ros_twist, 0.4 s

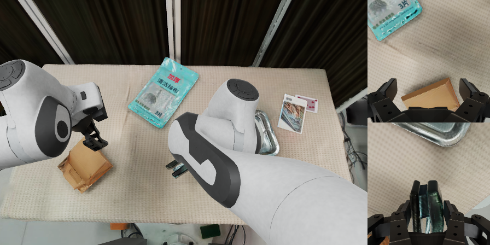R 371 -44 146, -20 25 -95, -79 -61 0, 43. L 413 234 210, 6 -17 -98, -91 -42 2, 85. Camera 183 -21 892, 37 2 -93, 6 -100 1

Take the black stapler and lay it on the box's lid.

right_twist: {linear: {x: 0.041, y: 0.114, z: 0.020}, angular: {x: 0.01, y: 0.01, z: -0.27}}
right_gripper: {position: 0.003}
left_twist: {linear: {x: -0.037, y: -0.110, z: 0.005}, angular: {x: -0.26, y: -0.12, z: -0.01}}
left_gripper: {position: 0.085}
